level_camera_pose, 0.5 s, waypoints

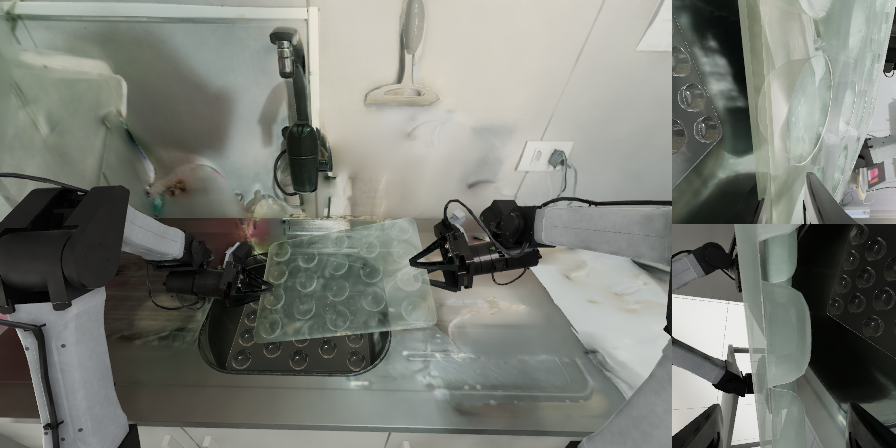R 161 386 372, -95 31 6, 32 92 22, 60. L -147 476 396, 97 22 4, 22 -95 -24, 18. Camera 693, 0 60 80, 100 -1 0
R540597343405531506532592522060 L463619349597522504522405476018

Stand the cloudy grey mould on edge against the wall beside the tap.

R534598345405530507531592523060 L463619349598522504522405476000
